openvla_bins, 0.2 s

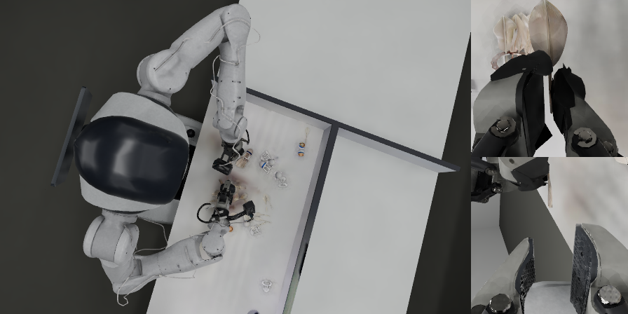R -27 102 1333, 21 -86 47, 10 50 86, 21. L -10 -8 1378, 2 45 89, -88 -41 23, 1. Camera 1462, 0 -10 -100

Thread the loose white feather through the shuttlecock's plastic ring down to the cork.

128 112 131 127 128 129 44 131 129 121 114 128 120 0
